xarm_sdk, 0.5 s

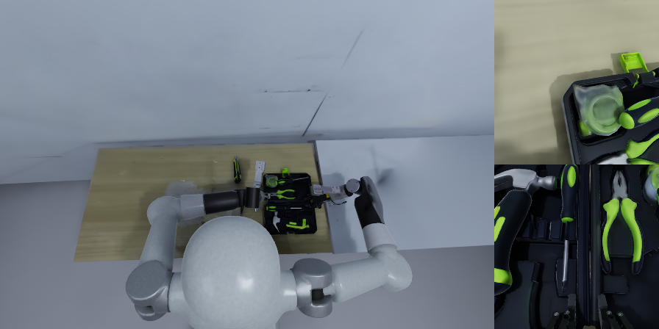R 349 -355 51, -1 64 -76, 100 2 -1, 24. L 392 -139 51, 33 -27 -91, -19 -96 22, 7. Camera 45 -29 1193, 41 -3 -91, -3 -100 1
right.set_servo_cartesian([348.9, -355.3, 51.1, -179.5, -40.2, 90.6])
right.set_gripper_position(294)
left.set_servo_cartesian([391.6, -139.1, 50.6, 166.5, -21.5, -5.9])
left.set_gripper_position(83)

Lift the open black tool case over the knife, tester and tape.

right.set_servo_cartesian([351.1, -356.6, 37.4, -180.3, -40.1, 91.1])
right.set_gripper_position(0)
left.set_servo_cartesian([389.6, -140.8, 35.3, 167.0, -21.4, -6.1])
left.set_gripper_position(0)
